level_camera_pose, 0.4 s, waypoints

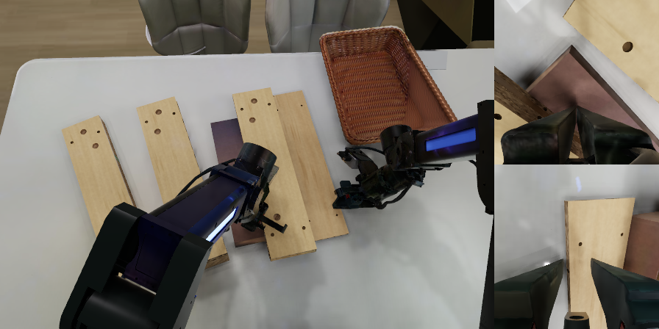R 209 778 232, -49 86 -11, -85 -50 -18, 28. L -1 732 200, 8 99 13, -86 1 51, 0. Camera 800, 0 92 39, 100 0 0
R552695308451586489415450482028 L500683300508599513414501551000

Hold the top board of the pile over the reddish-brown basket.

R551695308451587488415450482027 L499687299507599511414500550000
